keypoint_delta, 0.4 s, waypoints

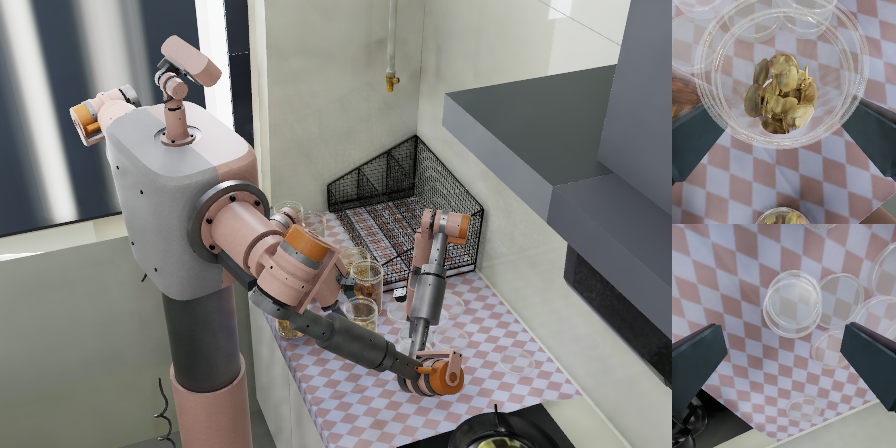R 186 1213 1374, -2 100 5, 21 -4 98, 78. L 33 1259 1465, 49 87 -12, -24 1 -97, 78. Camera 1354, 0 56 83, 100 0 0

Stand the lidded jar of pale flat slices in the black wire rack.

R545562471473507534514486528 L464540510555453487555454487
